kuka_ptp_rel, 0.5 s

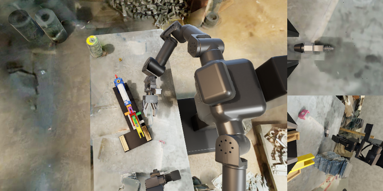R joints -12 -55 48 -122 -15 -1 30, 298 -5 166, 13 93 -33, 95 -2 31, 49. L joints -46 74 -64 -99 -33 -55 -67, 300 353 79, -11 -1 -99, -15 99 0, 40. Camera 364 209 1220, -4 -31 -95, -99 12 0

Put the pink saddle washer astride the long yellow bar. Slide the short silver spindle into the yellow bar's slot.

R: PTP_REL {A1 -7.44, A2 1.15, A3 4.33, A4 0.33, A5 26.33, A6 -8.88, A7 2.58}
R: GRIP(49.6)
L: PTP_REL {A1 -0.03, A2 -0.01, A3 0.16, A4 -0.03, A5 0.11, A6 0.06, A7 -0.15}
